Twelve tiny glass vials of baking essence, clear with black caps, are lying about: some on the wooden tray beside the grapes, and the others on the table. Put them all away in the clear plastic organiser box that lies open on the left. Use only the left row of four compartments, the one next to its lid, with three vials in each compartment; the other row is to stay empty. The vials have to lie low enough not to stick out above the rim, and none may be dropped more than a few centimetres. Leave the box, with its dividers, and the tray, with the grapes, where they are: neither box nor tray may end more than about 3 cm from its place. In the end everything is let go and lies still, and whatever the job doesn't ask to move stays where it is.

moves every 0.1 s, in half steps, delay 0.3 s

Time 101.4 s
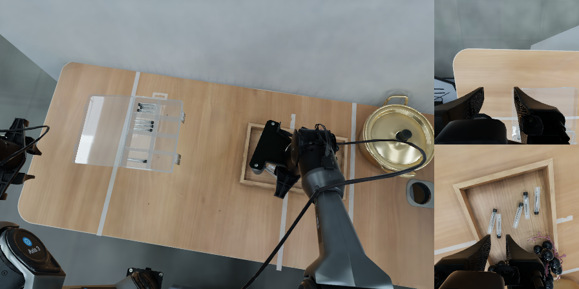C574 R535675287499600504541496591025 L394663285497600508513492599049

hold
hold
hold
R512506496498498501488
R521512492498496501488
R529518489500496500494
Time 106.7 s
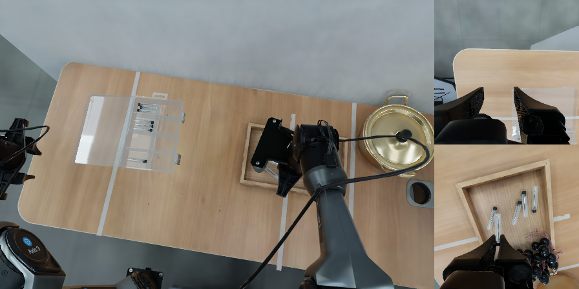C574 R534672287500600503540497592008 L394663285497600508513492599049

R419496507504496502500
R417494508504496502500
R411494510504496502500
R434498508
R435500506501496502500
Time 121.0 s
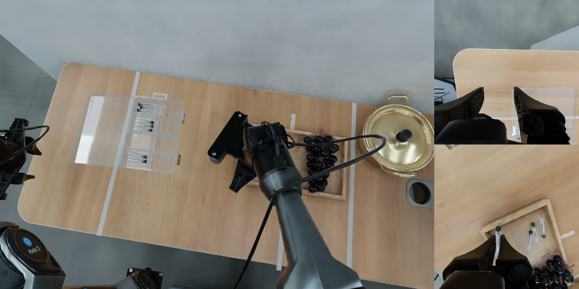C574 R510669289498600508555495584008 L394663285497600508513492599049

R432504505500492500500
R419502507501490502500
R441504504501490502500
R441504504501490502500
R432506502501490502500
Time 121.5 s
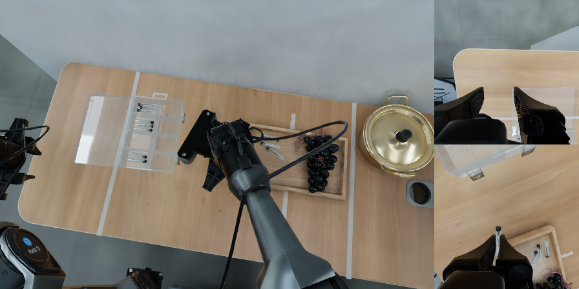C574 R497668290496599509549493587008 L394663285497600508513492599049

R418504506501490502500
R438506503500492500500
R438508503500492500500
R434510504500490500500
R420510506501488502500
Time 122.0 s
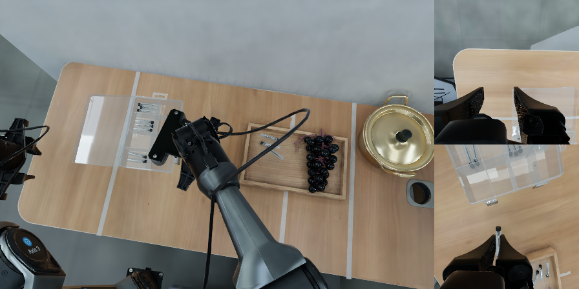C574 R480667291494599512541492591008 L394663285497600508513492599049

R440510502501492502500
R438508503501492502500
R431508503501490502500
R419510507501488502500
R440510502500492500500
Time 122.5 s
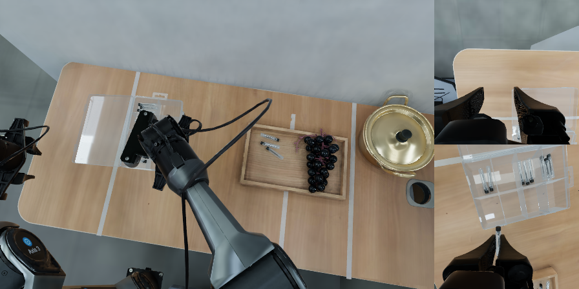C574 R467668291492599512534492594008 L394663285497600508513492599049

R440512502500490500500
R432510502500488500500
R432510505501488502500
R435510503503484500500
R440510502503482500500
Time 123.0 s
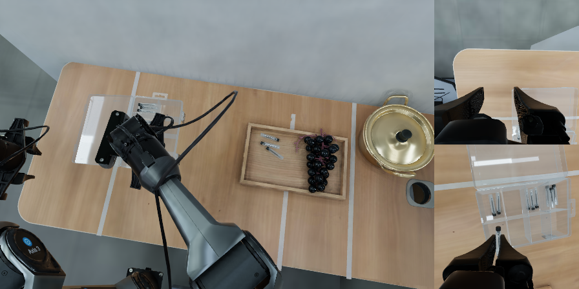C574 R453668293489599513527490596008 L394663285497600508513492599049

R456516500502480499500
R468520501502478496500
R484528499499484496500
R494534499496490495500
R499538498495496494500
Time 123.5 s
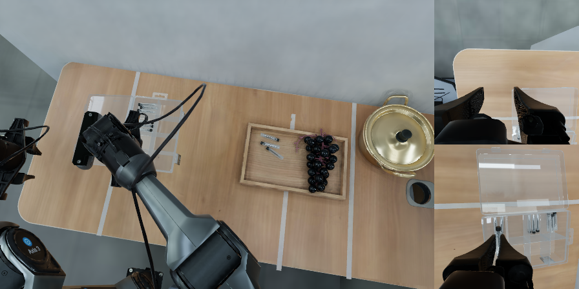C574 R442670293487598513516489598008 L394663285497600508513492599049

R499540498495498494500
R499536498496500495500
R499532498496498495500
R498528501
R498526501498500497500
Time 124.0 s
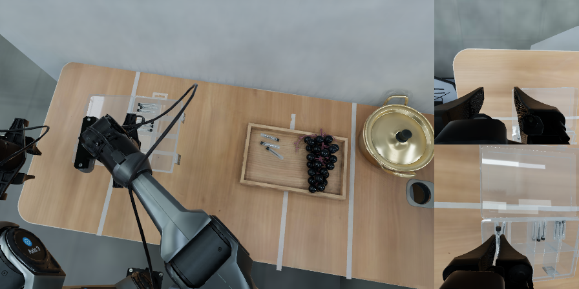C574 R441675293489599511512491599008 L394663285497600508513492599049

R498524501
R498522501498498497500
R498520501
R498516501499500498505
R499512498499500498505
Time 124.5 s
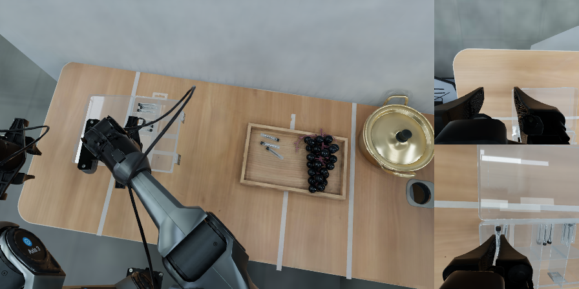C574 R441679293491599509512492599008 L394663285497600508513492599049

R500510500
R500508500
R500508500
R499508498
R500508500
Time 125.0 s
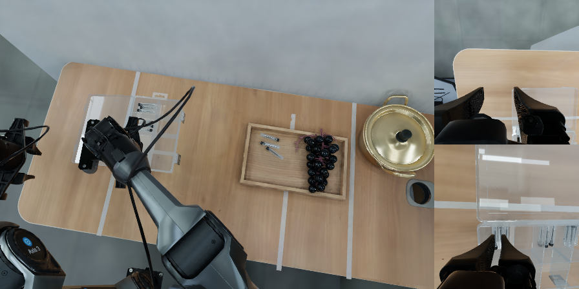C574 R441680293492599508512493599012 L394663285497600508513492599049

R500504500
hold
hold
hold
R500484500504498502500
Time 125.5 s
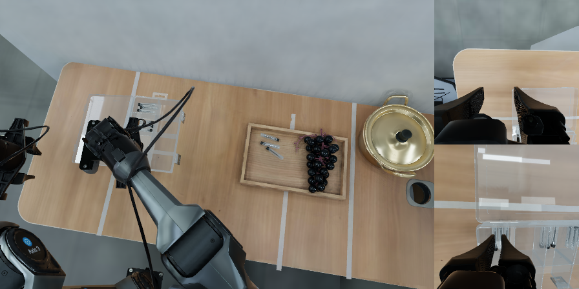C574 R441682293492599508512493599012 L394663285497600508513492599049

R500466500505498504500
R500446500508500507500
R498430501510500510500
R514448499508506507500
R527472500502510503500
R554494500499514498514
R575500505499516498514
